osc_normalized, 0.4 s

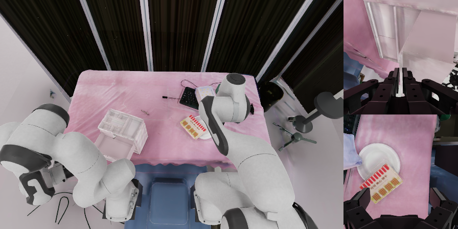R 330 -245 309, -1 -1 -100, -100 0 1, 85. L 142 391 145, 52 -81 -27, 33 -10 94, 6. Camera -112 -8 1159, 48 -1 -88, 3 -100 2

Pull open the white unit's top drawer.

[0.000, 0.000, 0.000, 0.000, 0.000, 0.000, -1.00, -0.004, 0.000, 0.000, -0.004, -0.008, 0.004, 0.51]
